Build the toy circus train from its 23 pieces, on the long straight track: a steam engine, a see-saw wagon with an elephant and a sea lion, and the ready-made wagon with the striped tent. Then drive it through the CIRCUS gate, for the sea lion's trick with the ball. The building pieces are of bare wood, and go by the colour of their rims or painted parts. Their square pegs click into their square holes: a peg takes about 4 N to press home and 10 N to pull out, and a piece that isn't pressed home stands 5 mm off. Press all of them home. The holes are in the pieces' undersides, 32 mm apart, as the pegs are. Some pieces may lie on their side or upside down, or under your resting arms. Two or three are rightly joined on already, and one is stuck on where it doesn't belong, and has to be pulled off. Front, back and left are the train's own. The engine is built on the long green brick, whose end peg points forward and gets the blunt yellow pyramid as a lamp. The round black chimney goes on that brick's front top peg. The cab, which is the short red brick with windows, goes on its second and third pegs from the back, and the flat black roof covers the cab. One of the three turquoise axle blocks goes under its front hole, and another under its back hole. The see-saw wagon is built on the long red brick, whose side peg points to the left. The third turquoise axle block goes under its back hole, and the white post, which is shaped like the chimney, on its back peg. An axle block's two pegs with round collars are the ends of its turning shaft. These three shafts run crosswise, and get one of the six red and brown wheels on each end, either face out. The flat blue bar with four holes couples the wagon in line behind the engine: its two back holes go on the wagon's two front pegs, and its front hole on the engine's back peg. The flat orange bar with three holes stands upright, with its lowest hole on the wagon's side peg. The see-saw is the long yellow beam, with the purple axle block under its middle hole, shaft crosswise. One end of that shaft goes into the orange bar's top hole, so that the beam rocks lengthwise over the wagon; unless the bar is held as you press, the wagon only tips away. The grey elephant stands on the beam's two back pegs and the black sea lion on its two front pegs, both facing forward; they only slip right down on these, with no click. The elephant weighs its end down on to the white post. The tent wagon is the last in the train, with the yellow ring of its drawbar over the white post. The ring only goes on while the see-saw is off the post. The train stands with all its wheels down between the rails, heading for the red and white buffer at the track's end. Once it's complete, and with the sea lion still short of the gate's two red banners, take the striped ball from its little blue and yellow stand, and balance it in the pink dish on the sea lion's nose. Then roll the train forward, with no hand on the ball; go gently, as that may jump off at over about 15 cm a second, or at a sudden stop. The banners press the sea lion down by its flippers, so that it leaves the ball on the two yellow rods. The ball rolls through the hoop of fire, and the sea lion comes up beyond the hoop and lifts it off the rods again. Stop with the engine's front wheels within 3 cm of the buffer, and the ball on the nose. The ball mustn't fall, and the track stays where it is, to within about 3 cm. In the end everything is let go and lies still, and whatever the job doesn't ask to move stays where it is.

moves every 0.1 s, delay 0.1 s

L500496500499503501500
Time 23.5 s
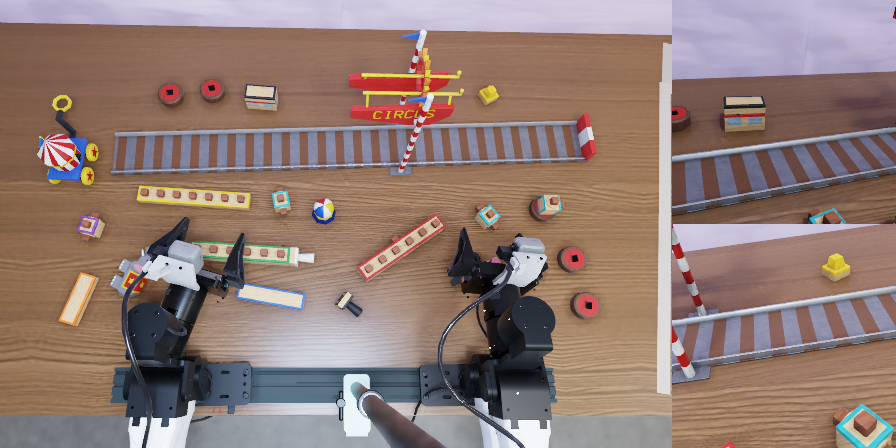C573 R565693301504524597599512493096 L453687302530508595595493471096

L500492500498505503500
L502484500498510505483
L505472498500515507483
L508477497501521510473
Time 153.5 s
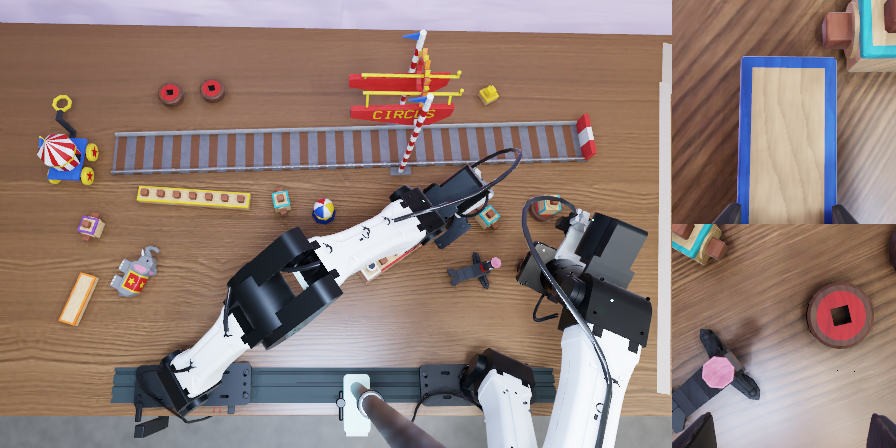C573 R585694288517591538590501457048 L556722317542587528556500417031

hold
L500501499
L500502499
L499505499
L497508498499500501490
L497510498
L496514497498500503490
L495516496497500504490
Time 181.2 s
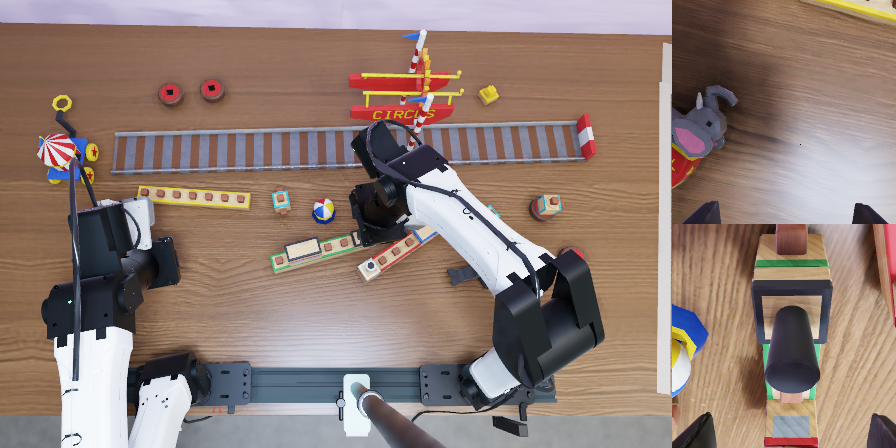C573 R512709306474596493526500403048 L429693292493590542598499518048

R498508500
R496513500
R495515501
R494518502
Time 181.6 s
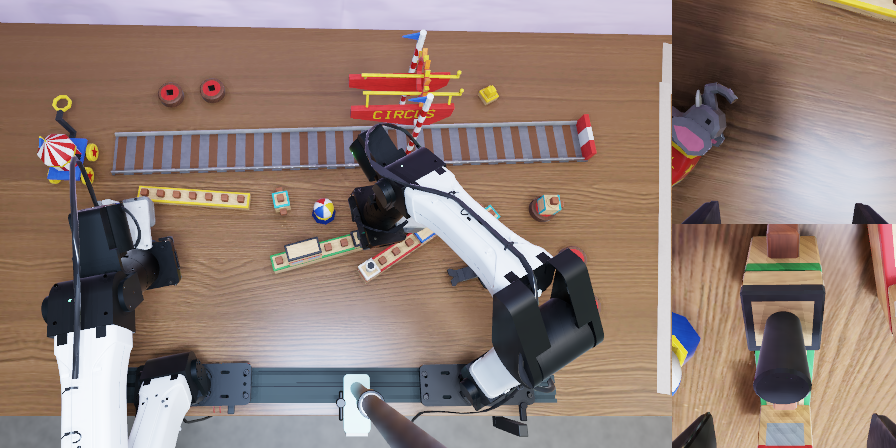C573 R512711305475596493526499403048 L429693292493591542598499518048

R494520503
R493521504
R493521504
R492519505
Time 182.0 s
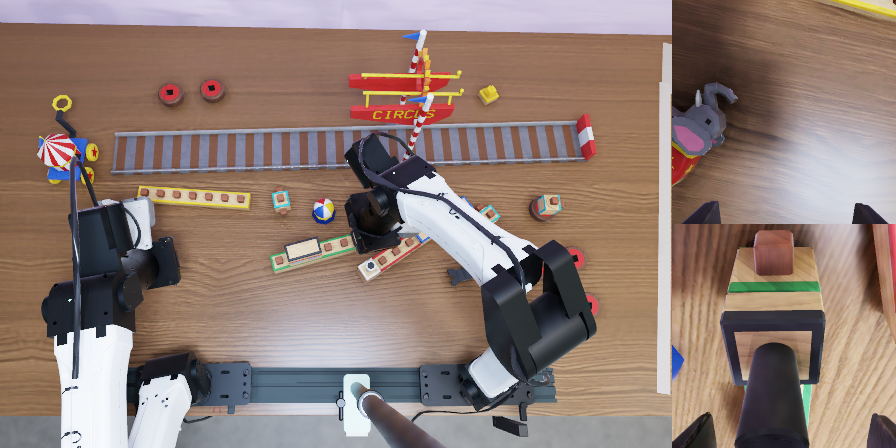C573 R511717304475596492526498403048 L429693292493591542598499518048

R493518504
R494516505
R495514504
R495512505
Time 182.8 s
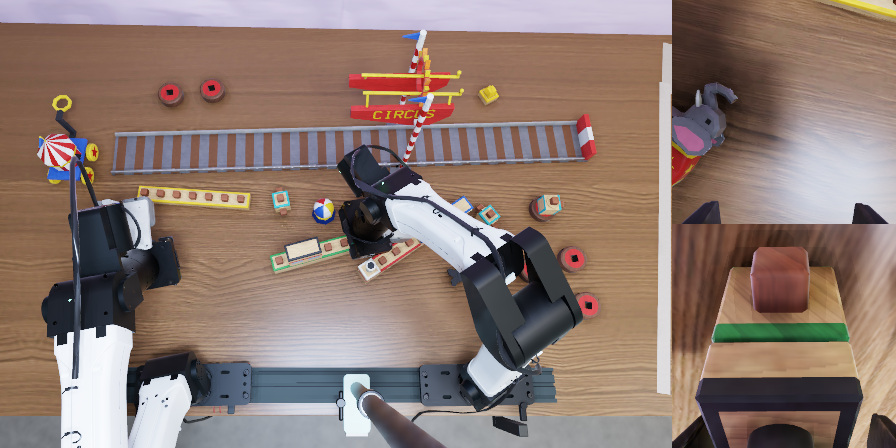C573 R508725304474596492526499403048 L429693292493591542598499518048

R498508502
R498505502
R499504502
R499503503
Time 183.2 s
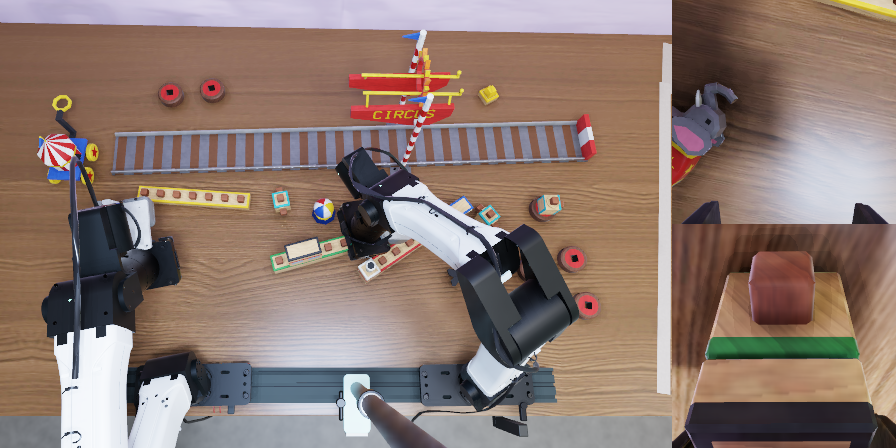C573 R508726304474596493526500403048 L429693292493591542598499518048

R500503502
R500503502
R500503502
R501502501
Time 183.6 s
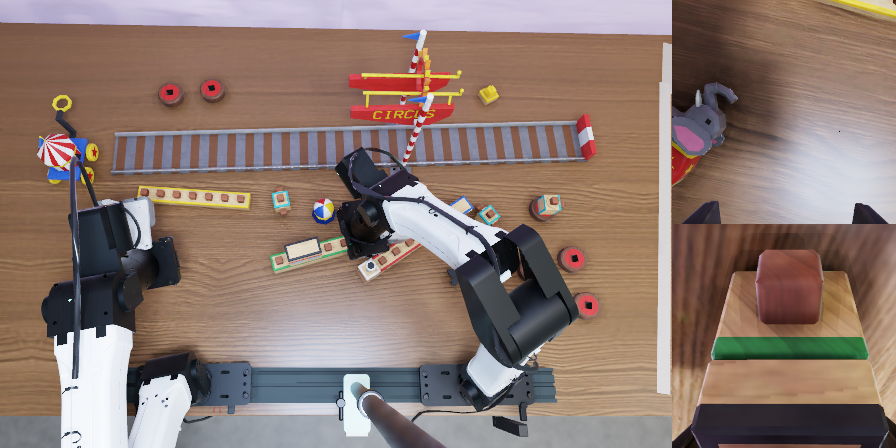C573 R507727305474596493526500403048 L429693292493591542598499518048

hold
hold
hold
hold
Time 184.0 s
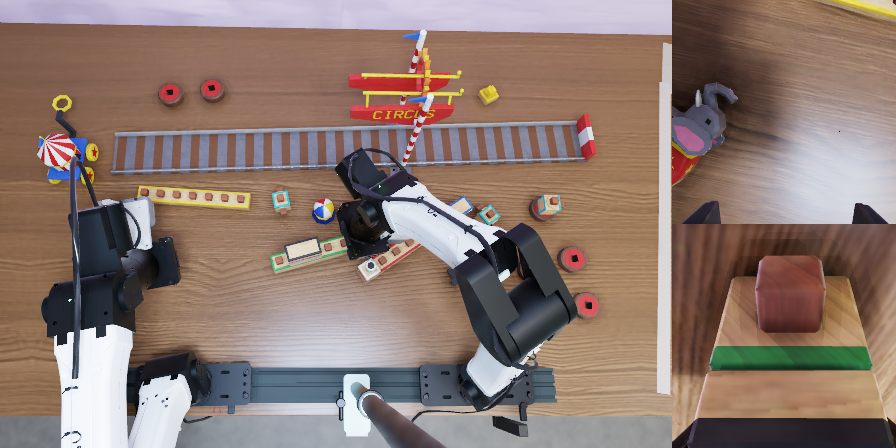C573 R508727305474596493526500403048 L429693292493591542598499518048

R501500501500500500460
R500500501500500500460
R500500500500499500471
R500500500500499500470
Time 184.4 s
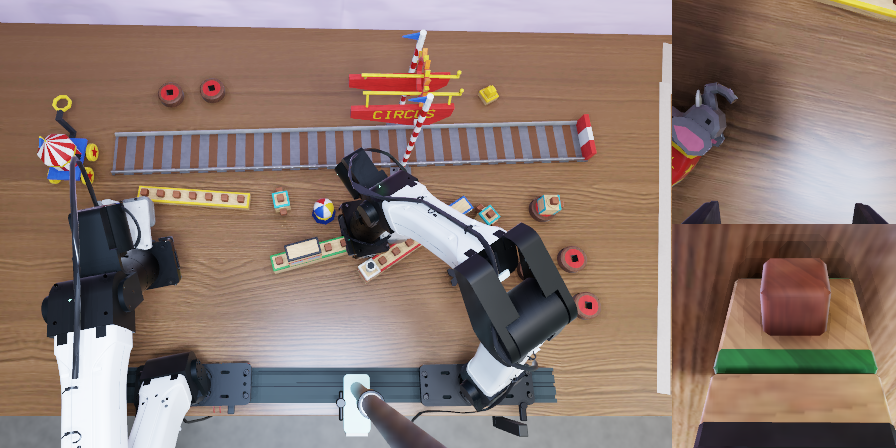C573 R508727305474596494526500403031 L429693292493591542598499518048

R500500500500500500470
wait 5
R500490500 L509499502500500499500
R500480500 L518498504500500498500
R501466500502499502490 L531497506500501496507
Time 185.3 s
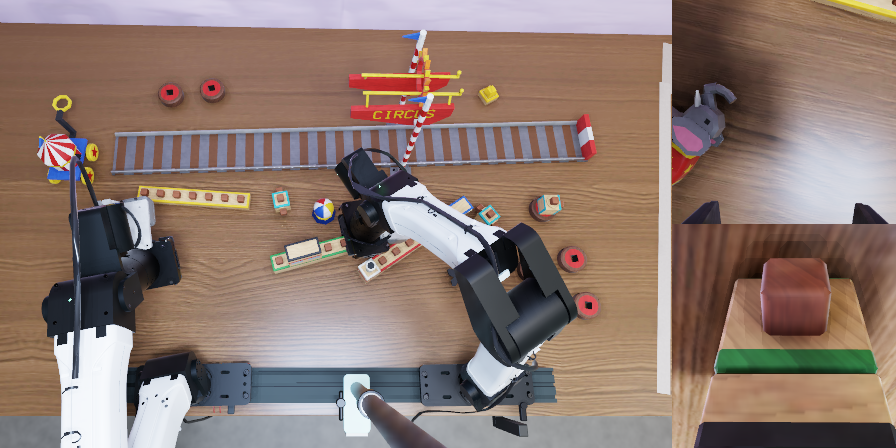C573 R508727305474596493526500403031 L430693293494591542599498517048

R500452501505497504490 L538497506500500494507
R498451503507497506490 L529499504499498495500
R504448507510495509490 L529499504499497495508
R513451508512495509490 L532498505499497495508
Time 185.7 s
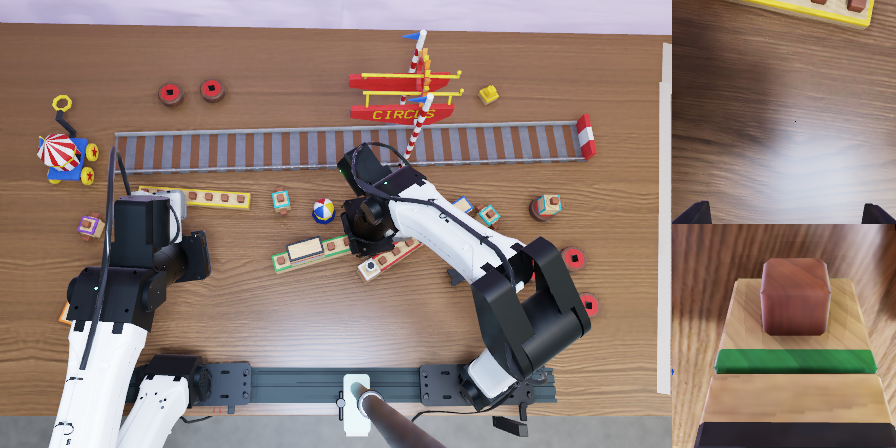C573 R509719304475597495527502404031 L442692295502591542599493511056

R522451508512494510490 L539497507500498494505
R527454507513493509490 L540497509501498493508
R530460505513491508490 L539497510501497493508
R532465503513490507490 L540496510501497492500
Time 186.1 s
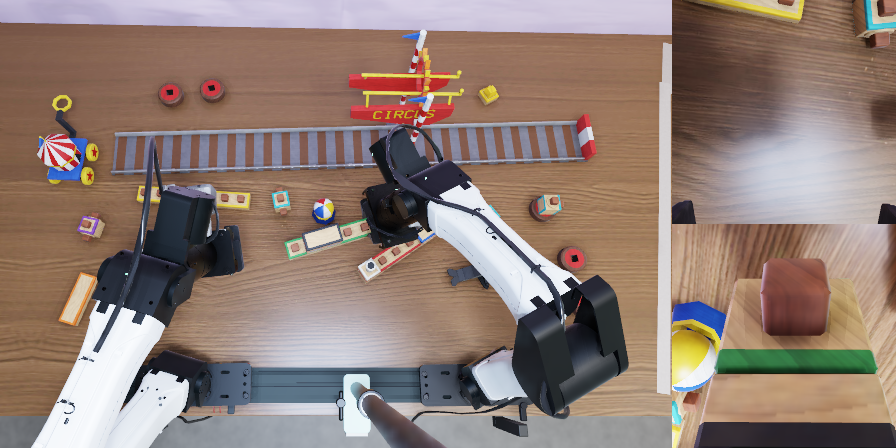C573 R517707308469595506529515405031 L455691296509591540599487508067

R520474501510491505490 L528496509502497494500
R521477502509490504490 L528496509502497494500
R524478504509490502490 L532496509502498493500
R532476506510490501490 L542496509501500492500
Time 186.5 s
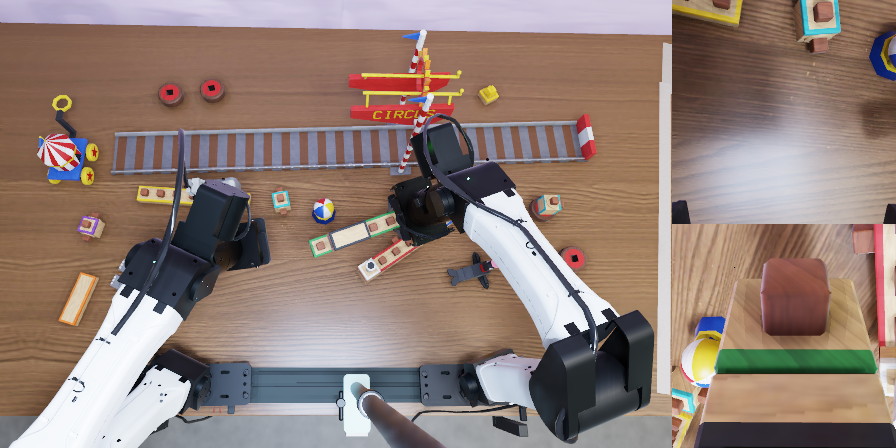C573 R527702309468594511534522408031 L465691299515590540598481508069

R525476506510492502490 L531497508501500494500
R524476506508490500490 L532496508501500493500
R526476508506490499490 L535496508501500492500
R533475511506490497490 L545495508501502491500
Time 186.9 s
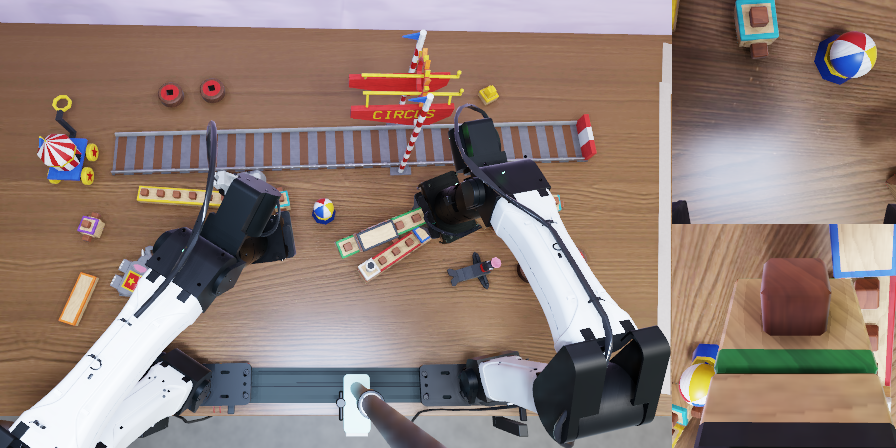C573 R538699310470594512538524411031 L475690301520589540597475506069

R525480510505492498490 L534497506501501492500
R526488507500491497490 L534496507501501492500
R530491507497490496490 L537496507501502491500
R538491510495490495490 L546495508501503490500
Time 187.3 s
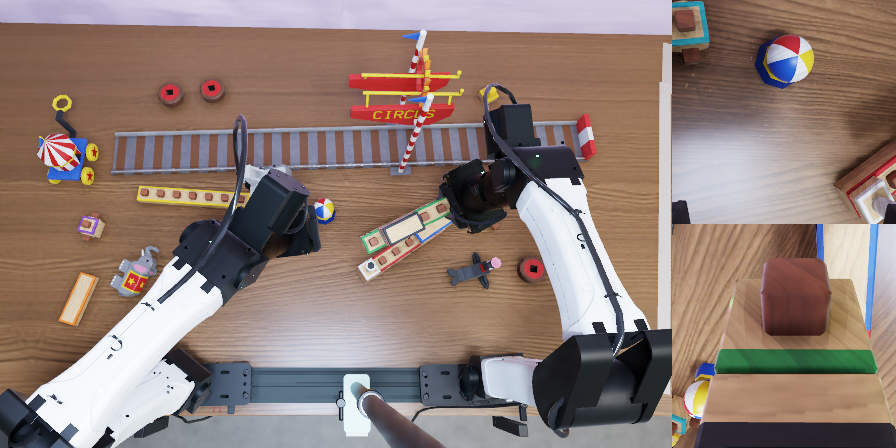C573 R548696313473596512544523413031 L486689303527587540595469503069

R529491508497492497490 L536497506501502492500
R526498505495492498490 L536496506501502492500
R526504504492491498490 L539495506501502491500
R532509507490491498490 L548494508501503490500
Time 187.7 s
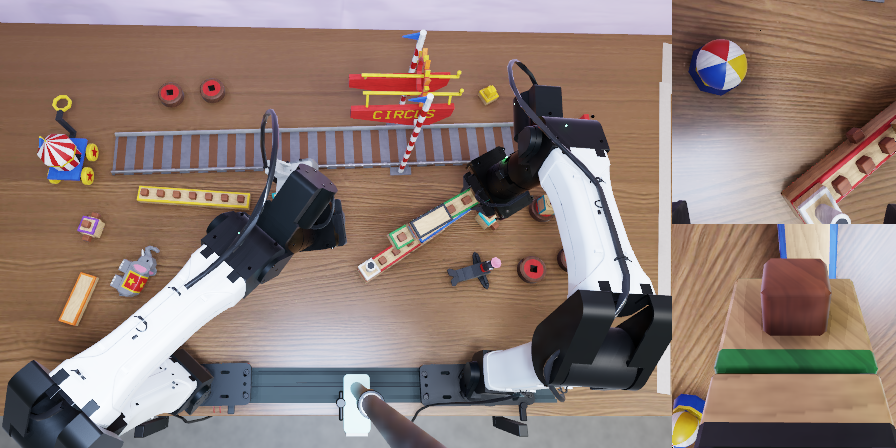C573 R559696317477597504549515414031 L497688306535585540593462500069

R530515505490493499490 L551495508500504490500
R523518499491493500490 L551495508500503490500
R515519494491493501490 L551494508501503489500
R510516494494494502490 L551494507501503490500
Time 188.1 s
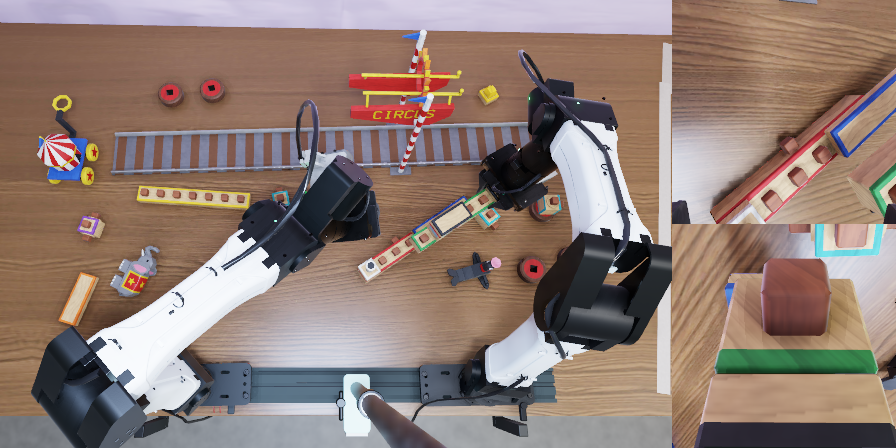C573 R569704319479597491554504416031 L512687309543582538589455497069

R508515494496495502490 L551495507501504490500
R506513494498497502490 L550494507500503490500
R504512494499497502490 L548495506500503491500
R503511496 L544496505500503492500
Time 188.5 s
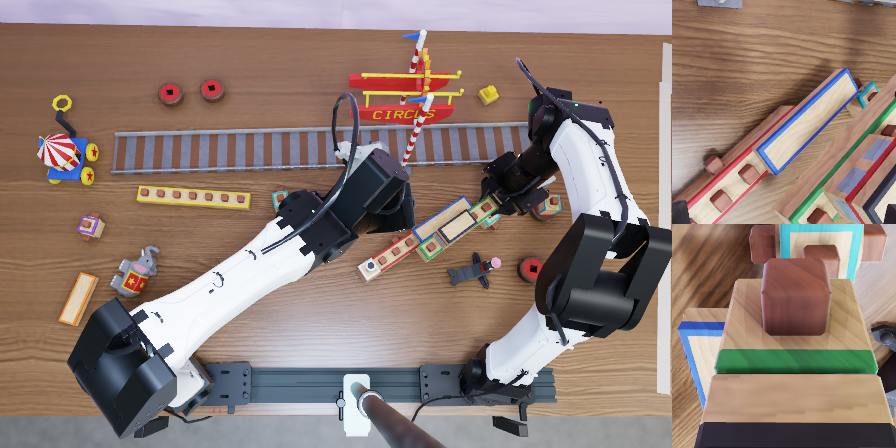C573 R571710317479597485557500418031 L526686312551578537585447493069

R502508498 L539496503500503493500
R501504499 L526498501500502495500
R500502498 L522499500500502496500
R499500498 L521500500500501496500
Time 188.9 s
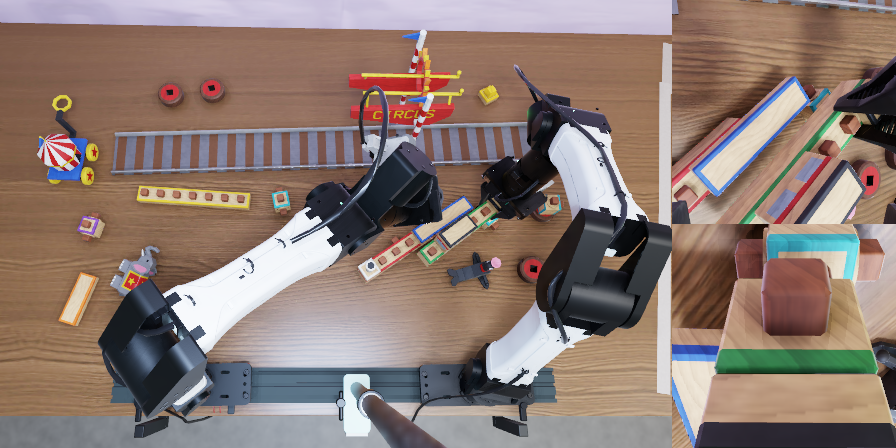C573 R572713317479597485558500419031 L536685314556574536581443491069

R499499498 L522500500500501496500
R499498498 L521502499500502497500
R499498497 L517502499
R499498497 L516501499
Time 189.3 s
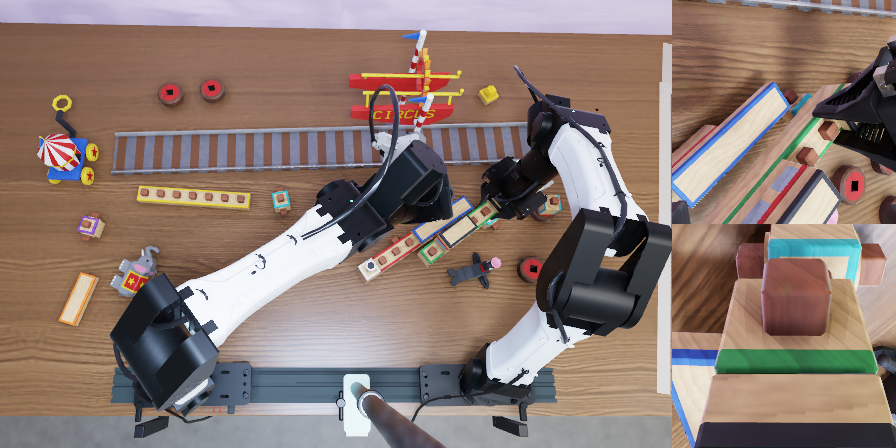C573 R572714317479597485558500419031 L540684315558573536580441491069

R499498497 L515501499500501498500
R498498497 L515502498
R498498498 L514503497499501498500
R498498498 L512503497
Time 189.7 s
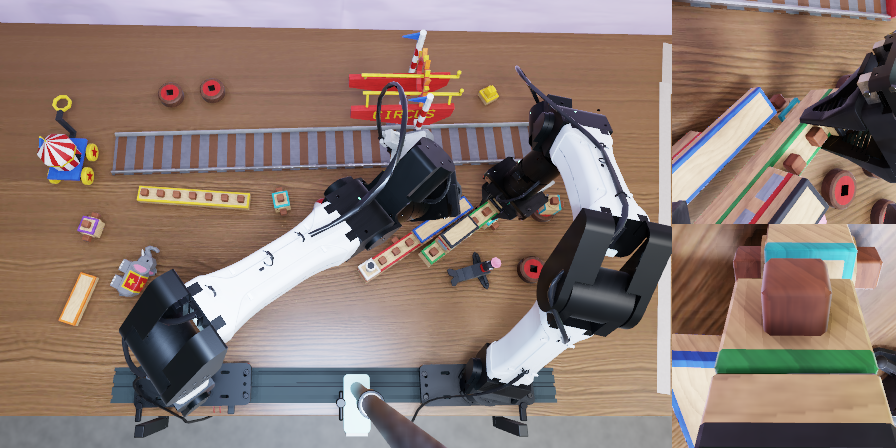C573 R573714317479597485559500419031 L543683315559572536579440490069

R498498498 L510503497
R499499499 L508503497
L508503497
L507503497
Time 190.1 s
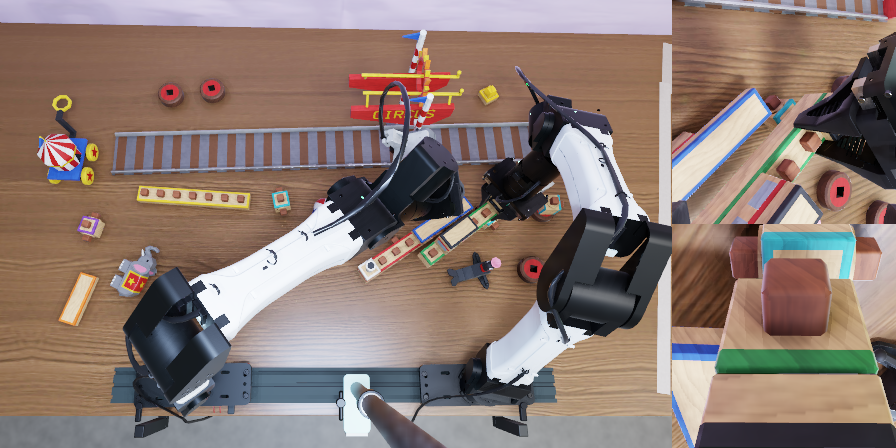C573 R572713316478596484559500419031 L544683315559572536579439491069

L507504497
L506503497
L504502498
hold
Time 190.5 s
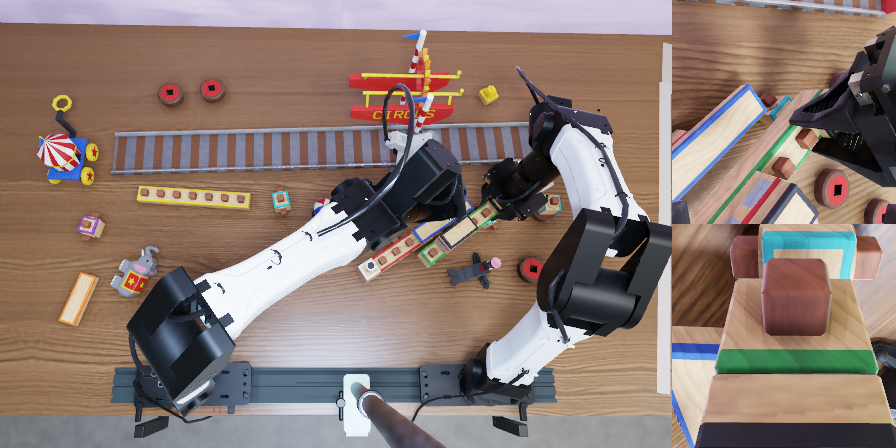C573 R572713316478596484558500419031 L546684315560572536579439490069

hold
hold
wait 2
R500502499
R501505498
